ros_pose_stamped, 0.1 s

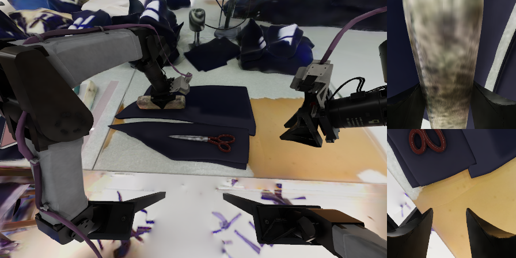R 240 -253 178, 31 47 -83, 82 -58 -2, 43. L 442 150 51, 0 -21 -98, -100 0 0, 51. Camera 104 1 451, 44 1 -90, 2 -100 -1
right_pose: {position: {x: 0.2396, y: -0.2533, z: 0.1780}, orientation: {x: -0.850, y: -0.438, z: -0.257, w: 0.142}}
right_gripper: {position: 0.0430}
left_pose: {position: {x: 0.4423, y: 0.1502, z: 0.0513}, orientation: {x: 0.703, y: -0.703, z: 0.073, w: 0.076}}
left_gripper: {position: 0.0505}

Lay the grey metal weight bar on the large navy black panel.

right_pose: {position: {x: 0.2398, y: -0.2532, z: 0.1778}, orientation: {x: -0.850, y: -0.438, z: -0.257, w: 0.142}}
right_gripper: {position: 0.0438}
left_pose: {position: {x: 0.4565, y: 0.1528, z: 0.0806}, orientation: {x: 0.699, y: -0.706, z: 0.111, w: 0.043}}
left_gripper: {position: 0.0080}
